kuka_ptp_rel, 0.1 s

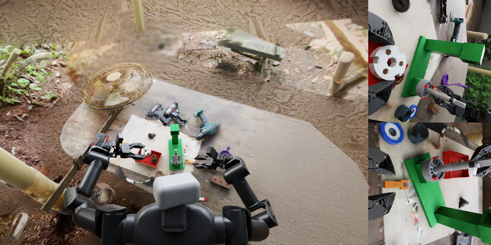R joints -10 -39 17 -117 -8 43 55, 443 -113 50, 29 71 -64, 93 -37 1, 31. L joints -29 50 -30 -79 36 17 -67, 499 198 76, 17 -89 -42, -94 -27 20, 63. Camera -123 -17 1357, 55 -2 -83, 0 -100 2

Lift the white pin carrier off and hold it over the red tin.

R: GRIP(30.6)
L: PTP_REL {A1 0.18, A2 0.10, A3 0.04, A4 -0.17, A5 0.03, A6 -0.05, A7 0.25}
L: GRIP(21.9)
